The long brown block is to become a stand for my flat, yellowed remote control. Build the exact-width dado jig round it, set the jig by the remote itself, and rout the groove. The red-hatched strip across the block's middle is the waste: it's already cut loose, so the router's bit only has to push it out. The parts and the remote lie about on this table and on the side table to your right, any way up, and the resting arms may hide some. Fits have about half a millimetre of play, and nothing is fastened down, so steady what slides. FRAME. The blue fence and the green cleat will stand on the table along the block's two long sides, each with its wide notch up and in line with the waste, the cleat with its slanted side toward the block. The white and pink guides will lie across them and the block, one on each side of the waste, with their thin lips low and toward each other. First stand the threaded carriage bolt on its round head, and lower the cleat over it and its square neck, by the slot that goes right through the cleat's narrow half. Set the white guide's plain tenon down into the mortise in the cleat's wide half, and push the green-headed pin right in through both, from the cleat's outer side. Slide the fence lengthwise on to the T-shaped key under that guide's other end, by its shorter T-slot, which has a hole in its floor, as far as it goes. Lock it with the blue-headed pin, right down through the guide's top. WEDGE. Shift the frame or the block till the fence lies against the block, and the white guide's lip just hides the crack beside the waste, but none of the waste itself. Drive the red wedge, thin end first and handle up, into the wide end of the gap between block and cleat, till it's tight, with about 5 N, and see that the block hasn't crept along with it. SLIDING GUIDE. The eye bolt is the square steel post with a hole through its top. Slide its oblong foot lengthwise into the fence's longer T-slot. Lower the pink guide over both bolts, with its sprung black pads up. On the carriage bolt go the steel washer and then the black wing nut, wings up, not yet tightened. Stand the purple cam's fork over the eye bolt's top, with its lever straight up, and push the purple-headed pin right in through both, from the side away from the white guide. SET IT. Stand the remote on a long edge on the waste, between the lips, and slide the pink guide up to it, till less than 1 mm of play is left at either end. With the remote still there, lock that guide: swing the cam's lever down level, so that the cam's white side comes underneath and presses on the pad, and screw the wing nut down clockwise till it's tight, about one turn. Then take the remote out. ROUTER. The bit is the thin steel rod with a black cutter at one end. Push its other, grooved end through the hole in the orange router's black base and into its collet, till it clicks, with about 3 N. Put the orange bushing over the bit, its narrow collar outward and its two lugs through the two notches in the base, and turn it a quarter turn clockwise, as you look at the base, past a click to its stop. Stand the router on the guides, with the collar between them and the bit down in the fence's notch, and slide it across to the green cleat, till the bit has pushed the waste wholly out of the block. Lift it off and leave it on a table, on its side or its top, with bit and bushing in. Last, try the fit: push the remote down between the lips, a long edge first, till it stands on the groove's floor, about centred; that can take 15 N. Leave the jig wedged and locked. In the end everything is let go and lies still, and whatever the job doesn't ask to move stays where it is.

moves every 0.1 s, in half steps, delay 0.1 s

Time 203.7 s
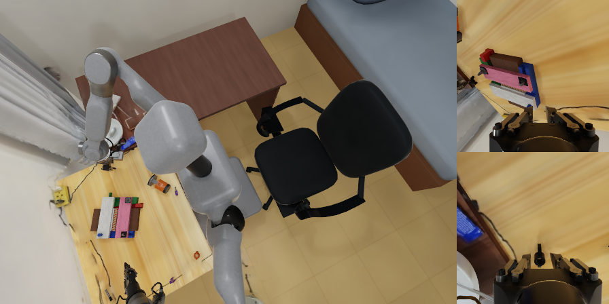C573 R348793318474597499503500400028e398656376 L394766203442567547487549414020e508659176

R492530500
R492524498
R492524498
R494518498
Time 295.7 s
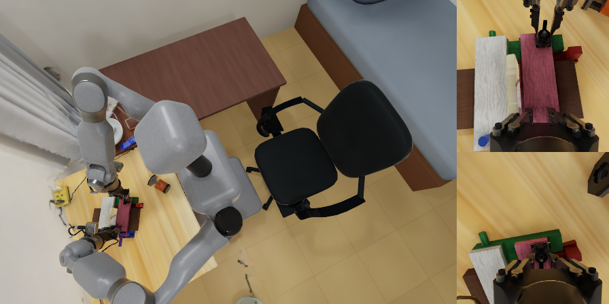C573 R375789274495596474599502490021e398645346 L370792243503595531600500493019e445682188

R498498499501432498490 L499502504
R498498499499432498490 L499502504
R498498499498434499490 L499502502
R498498499500432500490 L499502502
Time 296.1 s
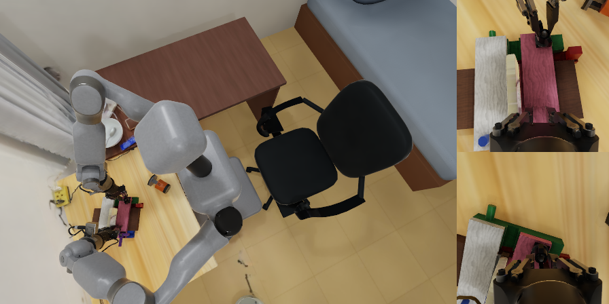C573 R375789274509596475591502541021e396647345 L370792243503595531600500493019e445682188

R496500499502462501490 L499502504
R494500498501492498490 L499502504
R494500498 L499504502
R490500499 L499504502
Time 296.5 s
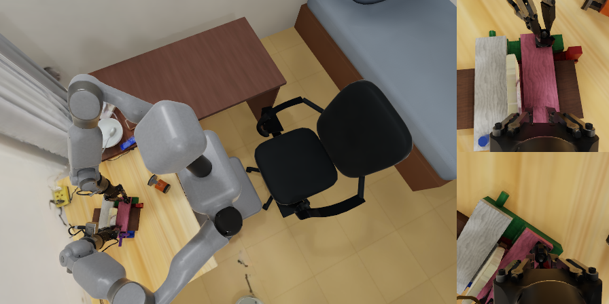C573 R375789274516596478579501561021e394649342 L370792243503595531600500493019e445682188

R492498500 L499504504
R494498500 L499504504
R496500501 L499504502
R496500501 L499504502
R496500501 L499504504
R496500499 L499504504
R496498499 L499504502
R496498499 L499504504
R496500501 L499504504
R496500501 L499504502
R496500499 L499504504
R496500499 L499504504
R496498499 L499504502
R496498499 L499504504
R496500501 L499504504
R496500501 L499504502
R496500499 L499506502
R496500499 L499506504
R496498499 L499504504
R496498499 L499504504
R496500501 L499506502
R496500501 L499504502
R496500499 L499504504
R496500499 L499504504
R496498499 L499504504
R492498500 L499504502
R490500499 L499504502
R488500499 L499504504
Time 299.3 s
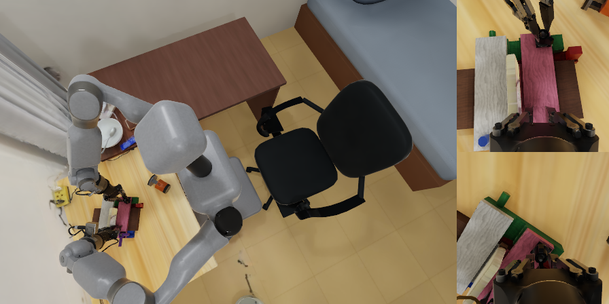C573 R374789274517596478579500561021e394649342 L370792243503595531600500493019e445682188

R487500501 L499504504
R487500501 L499504502
R488500499 L499504502
R490500499 L499506504
R490498499 L499506504
R490498499 L499506502
R490500499 L499506502
R490500499 L499504502
R490500499 L499504502
R490498499 L499504504
R490498499 L499504502
R492500500501526504490 L499504502
R496500501501552504490 L499506504
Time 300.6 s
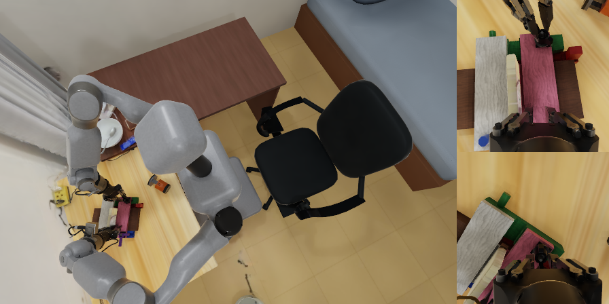C573 R374789274515596478584500555021e394649343 L370792243502595531600500493019e445682188

R496500501499558502490 L501506504
R496500501499556502490 L501506502
R496500501501556502490 L499506502
R494500500501556502490 L499506504
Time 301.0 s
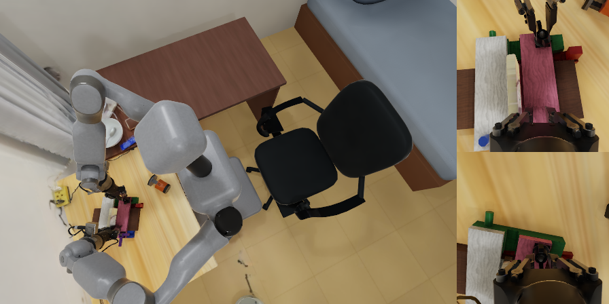C573 R374789274504596474599500513021e396647347 L370792243502595531600500493019e445682188

R494500500499556502490 L501506504
R494500500499556504490 L501506502
R496500501501556504490e510490488 L501506502
R500500500500500500490 L501504504
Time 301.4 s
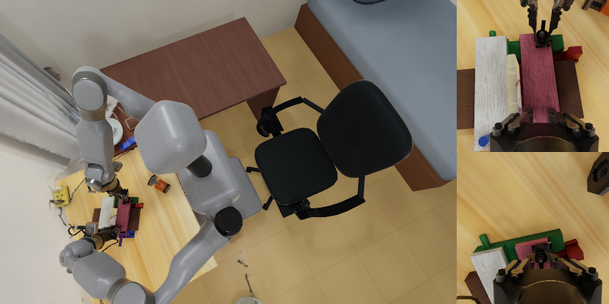C573 R374789274492597475595500470021e397647348 L370792243502595531600500493019e445682188

R500500500500500500490 L499504502
R498500501501520498490 L501504502
L501504504
L501504504
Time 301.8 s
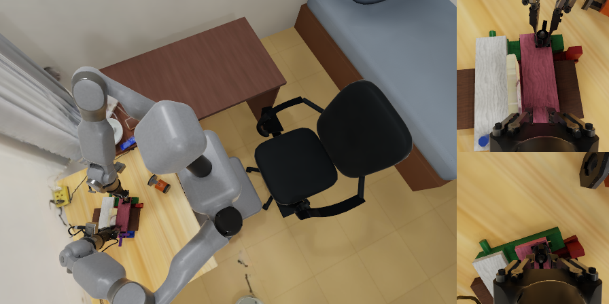C573 R374789274492597475595500470021e397646348 L370792243502595531600500493019e445682188

L501504502
R500500500500506500490 L501504502
R500500500500512500490 L501504502
R499500502499514502490 L501504504
R499500502499514502490 L501504504
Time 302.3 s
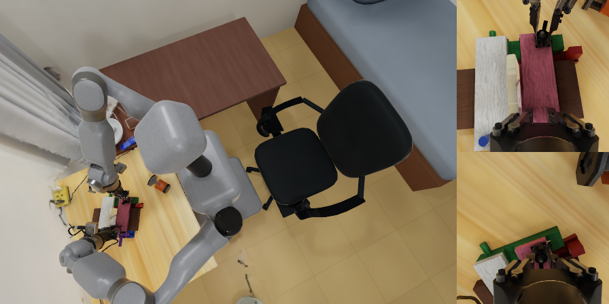C573 R374789274491597476593500464021e397646348 L370792243502595531600500493019e445682188

R500500500500512500490 L501504502
R500500500500512500490 L501504502
R500500500500514500490 L501504502
R500500500500514500490 L501504504
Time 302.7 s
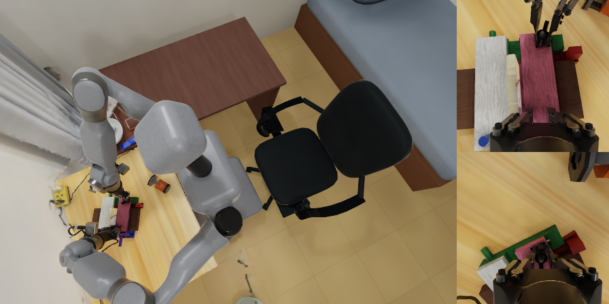C573 R374789274489597476589500455021e398646347 L370792243502595531600500493019e445682188

R500500500499514502490 L501504504
R500500500499514502490 L501504502
R500500500500512500490 L501504502
R500500500500512500490 L501504502
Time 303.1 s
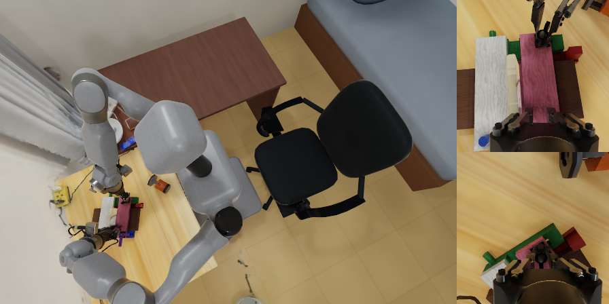C573 R374789274486596478584500446021e398645345 L370792243502595531600500493019e445682188

R500500500500514500490 L501504504
R500500500500514500490 L501504504
R500500500500514500490 L501504502
R500500500499514502490 L501506502
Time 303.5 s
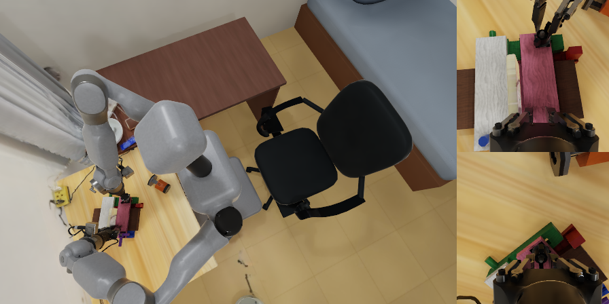C573 R374789274484597480577499436021e398645344 L370792243502595531600500493019e445682188

R500500500499514502490 L501506502
R500500500500512500490 L501504502
R500500500500512500490 L501504504
R500500500500514500490 L501506504
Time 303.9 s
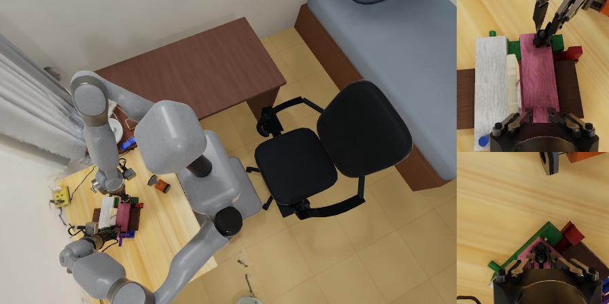C573 R374789274482596481571500430021e399644343 L370792243502595531600500493019e445682188

R500500500500514500490e493508502 L501506502
R498500499500514500490e491508504 L501504502
R501500498500514500490 L499504502
R501500498499514502490 L501506502
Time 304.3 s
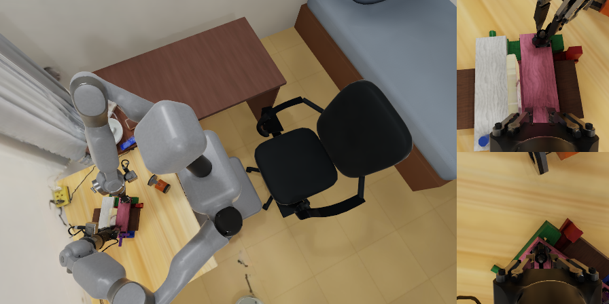C573 R374789274480597483563500422021e398645342 L370792243502595531600500493019e445682188

R498500499499514502490 L501506504
R500500500500514500490 L501506502
R499500498500514500490e491510504 L501504502
R499500498500514500490e488512505 L501504502
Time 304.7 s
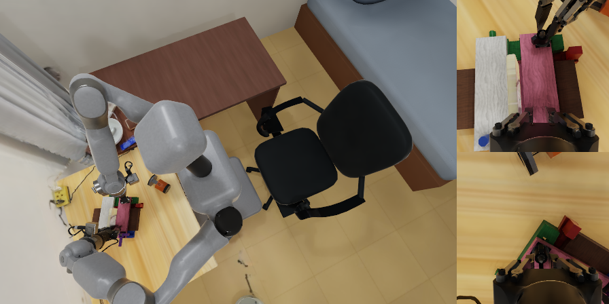C573 R374789274478596486554500416021e398645341 L370792243502595531600500493019e445682188

R501500498500508500490 L499506502
L501506504
L501504504
L501504502
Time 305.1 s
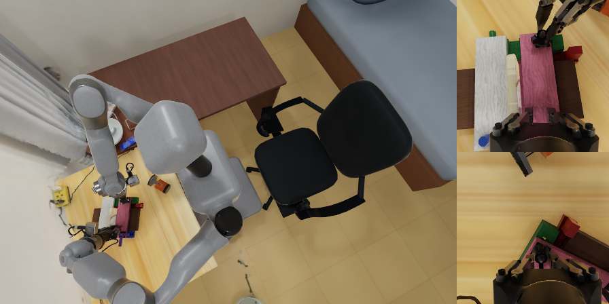C573 R374789274477597487551501414021e397646341 L370792243502595531600500493019e445682188

L501506502
L501506502
L501504502
L501504504
R498500499498500499514 L501506504
R498500499498500499506 L501506502
L501504502
L501504502
L501504502
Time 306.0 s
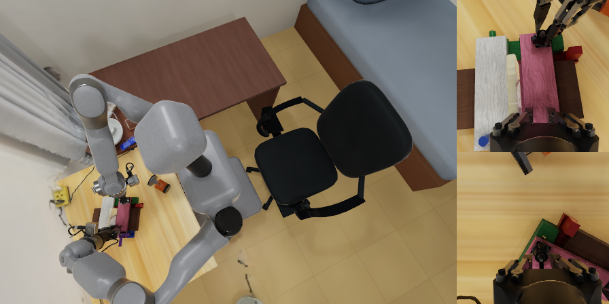C573 R374789274477596486551500414027e397646342 L370792243502595531600500493019e445682188

L501504504
L501504504
L501504502
L501504502
L501504502
L501504502
L501504504
L501506504
L501506502
R504488501 L499492502
R505476504 L500478500
R507464504 L498454499498498499500
R509458505 L491434502
R508448508494506498500 L467416514497494503500
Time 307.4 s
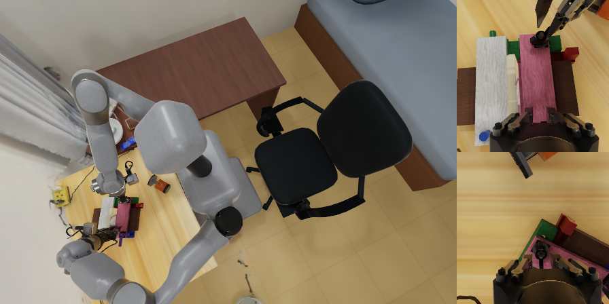C573 R376783275478597486550500414027e401643347 L371786242504595530600498494019e445679190

R504440514491514493500 L448408523493490504500
R483446531483530485500 L445444534493492504500
R460454541475544478500 L454486537495492505500
R445470547472550475500 L477504523e483516510
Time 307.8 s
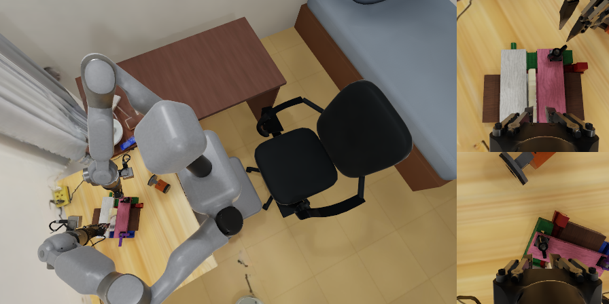C573 R375773279484597480536487407027e405642360 L363775245500597525600499500019e443674195

R438480545472548475500 L492498512e495516496
R435488548473548476500 L496494507
R430488549472550475500 L496494505
R425488554472550474500 L496494505
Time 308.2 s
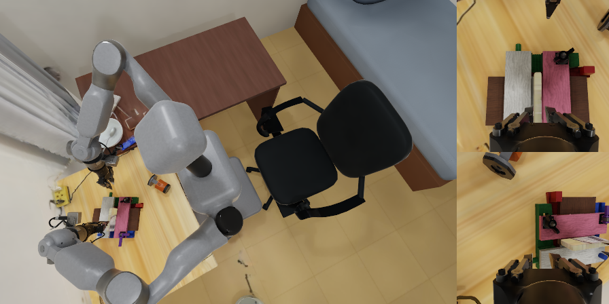C573 R363769289492593465497464407027e407651381 L361776247500597524600500502019e441676196

R419486560474550474500 L496494505
R426484556480538482500 L499496504
R439484547486526490500e511538543
R466488524493514496500 Le500510494
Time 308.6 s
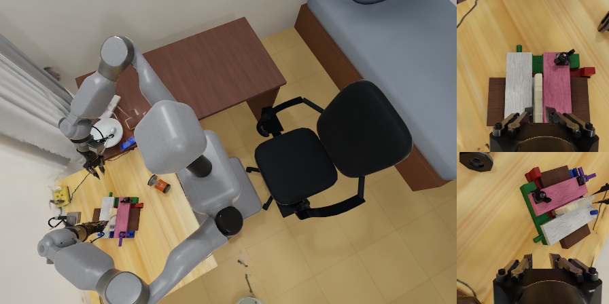C573 R349767299494587451464453420027e409660394 L361776247499597525600500502019e441676195

R490494507 Le500510494
hold
hold
hold
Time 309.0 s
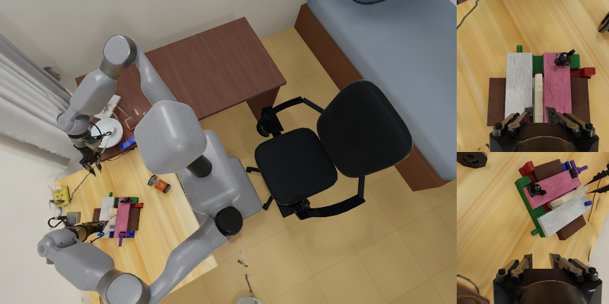C573 R346766301493586450460451422027e410663397 L361776248499597525600500502019e441678195

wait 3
L501520504502500499509
L502540509502500499509
L502544509501500498506
L502538509
L499534510
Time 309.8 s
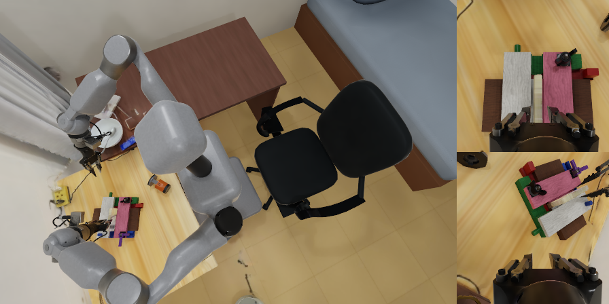C573 R346766301493586450460451422027e410663397 L361783250500597526600499501027e439681194

L498534508e491530495
L499526504e496528493
L500514506
L498504501
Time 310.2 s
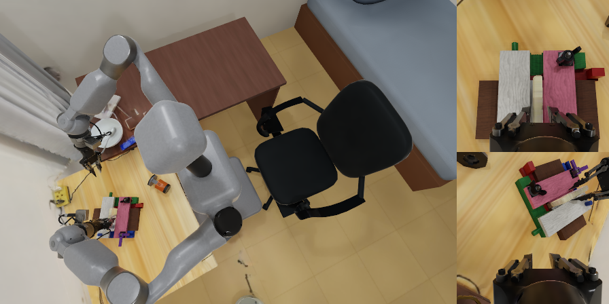C573 R346766301493586450460451422027e410663397 L361788251501597526600499501027e438685194

hold
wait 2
L498500499500500500495
L498500499500500500495
L500500500500500500494
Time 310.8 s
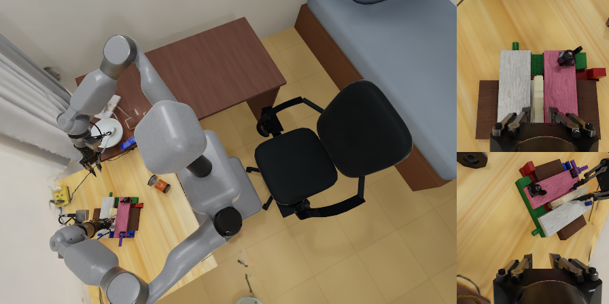C573 R346766301493586450460451422027e410663397 L361788251500597526600499502025e438686194

L500500500500500500494
L499500502500500500494
L499500502500500500494
L499500502500500500494
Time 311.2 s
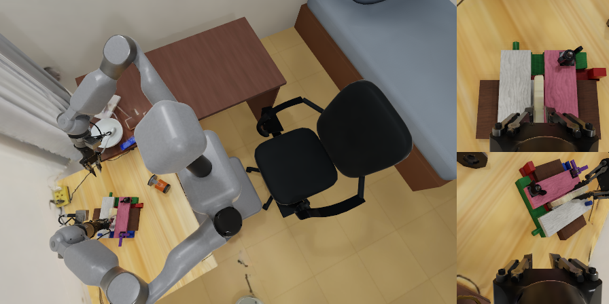C573 R346766301493586450460451422027e410663397 L361788251500597526600499502017e438686194

L502500501500500500494
L502500501500500500495
L502500501500502500495
L502500501500502500495
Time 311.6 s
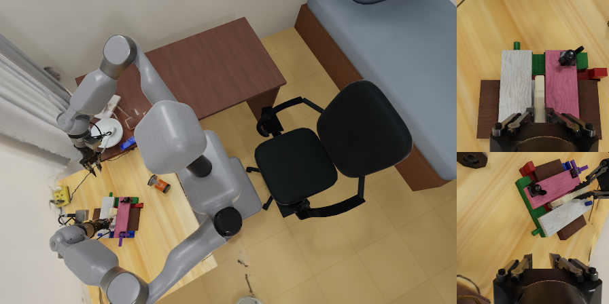C573 R346766301493586450460451422027e410663397 L361788251500597526600500502015e438686194

L504500501500500500507
hold
hold
hold
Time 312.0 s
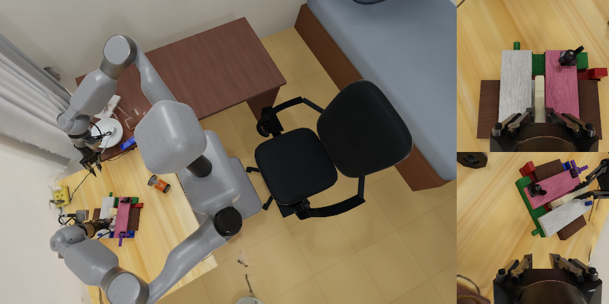C573 R346766301493586450460451422027e410663397 L361788251500597526600500502015e438685194

hold
L500488500
L498474499
L501452498
L502438494
L536444475
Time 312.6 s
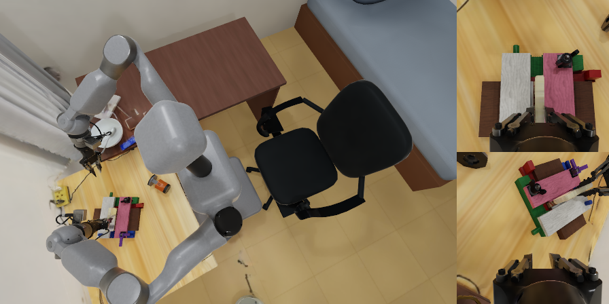C573 R346766301493586450460451422027e410663397 L362782250501597526600499502015e440682193

L570454457
L596478446
L603496444
L607512445
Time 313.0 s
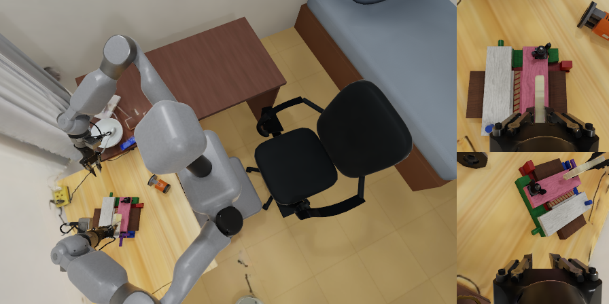C573 R346766301493586450460451422027e410663397 L376775242500597526600500502015e454677183

L604516446
L602524445
L600532445
L588546454
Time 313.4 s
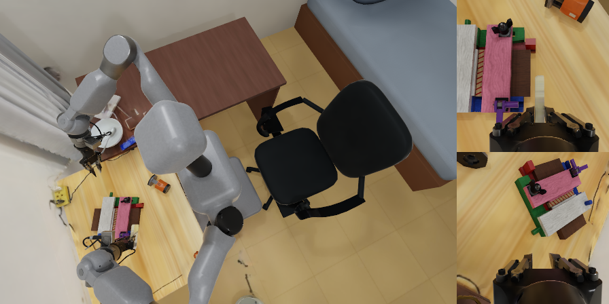C573 R346766301493586450460451422027e410663397 L397779230500597526600500502015e473677172

L572556464
L543556481
L521554493e501512496
L504538499e489504501
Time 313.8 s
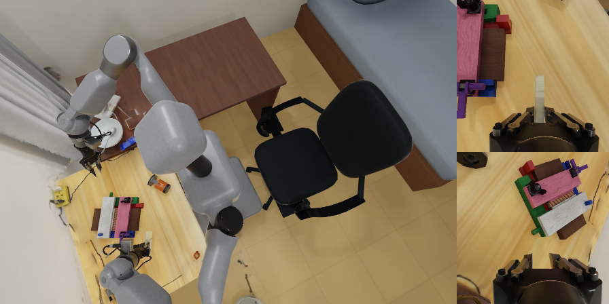C573 R346766301493586450460451422027e410663397 L409791224499597526600500502015e484681167

L502526499
L500516500
L499510498
L497506497
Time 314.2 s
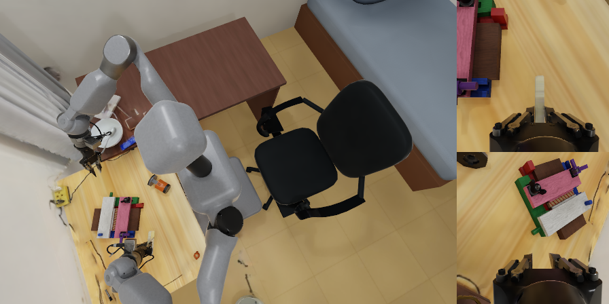C573 R346766301493586450460451422027e410663397 L410794224500597526600499502015e483682167

L497504497
L497502497
L497502497
L497502497
L497502497
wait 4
L501502498500500500514
L501500498500500500505
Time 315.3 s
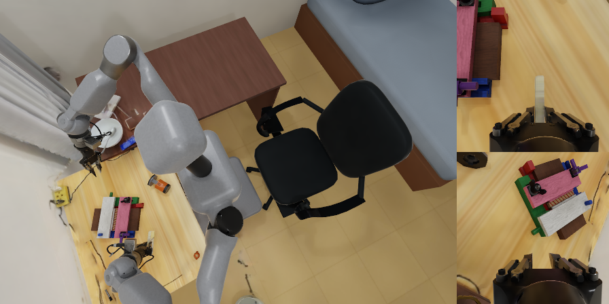C573 R346766301493586450460451422027e410663397 L410795224500597526600500502016e482682167

hold
hold
hold
hold
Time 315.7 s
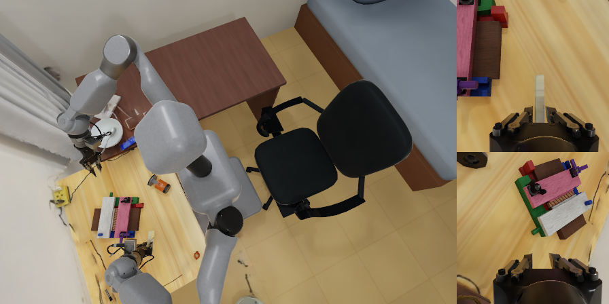C573 R346766301493586450460451422027e410663397 L410795224500597526600499502020e482682167

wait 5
L499488498500500500540
L500476494500500500540
L496464491499500502534
L495458488499500502515
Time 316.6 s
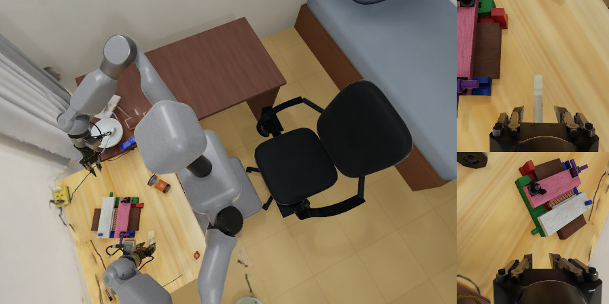C573 R346766301493586450460451422027e410663397 L410791222501597526600499502059e484680167

L496448491499506502505
L496442491499512504500
L496432513496532507500
L499424539495550509500
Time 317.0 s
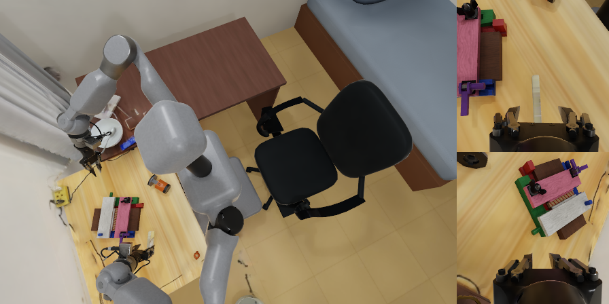C573 R346766301493586450460451422027e410663397 L411779222502597525599501490064e486676169

L502428567493562510500
L505438578492564512500
L509452588492566512500e460444541
L508462590492564512500e456442548
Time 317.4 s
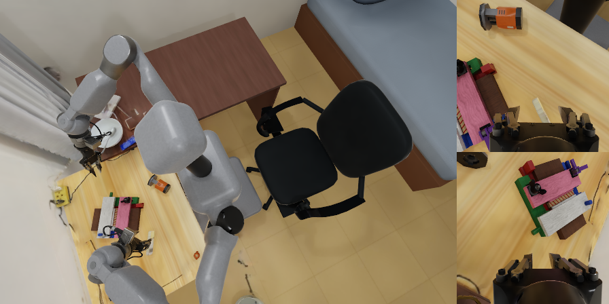C573 R346766301493586450460451422027e410663397 L411768235504598520587506451064e482669173

L510474592493564510500
L509482594493566510500
L511494596493566510500
L512502597493566510500e440466560
